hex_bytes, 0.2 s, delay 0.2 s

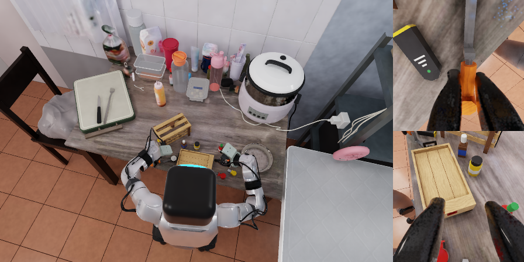R 129 1060 481, -69 58 44, 53 -1 85, 41. L -184 1156 490, 3 100 1, 36 -1 -93, 15. Camera 1191, 2 86 51, 100 -2 0

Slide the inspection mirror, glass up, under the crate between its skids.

80080080080080080074B8F881B80280080F91BFFF
